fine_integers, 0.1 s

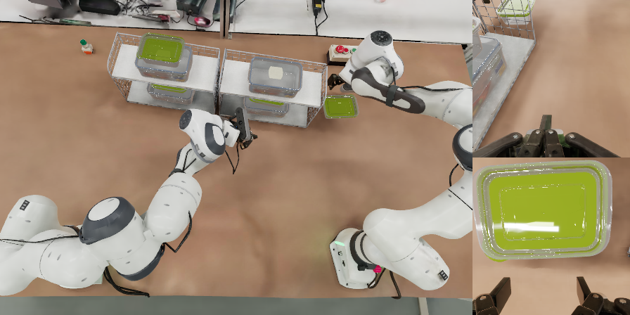R 679 -512 61, 5 1 -100, -6 100 1, 79. L 428 -127 73, 11 -71 -69, -99 -15 0, 0. Camera -2 0 1176, 29 -5 -95, 1 -100 5
67873,-51180,6141,-959,30918,107,7880,42756,-12738,7338,18895,-16312,8065,0

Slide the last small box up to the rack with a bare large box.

67876,-51179,4153,-1058,30909,110,7909,42768,-12735,7333,18891,-16310,8073,0
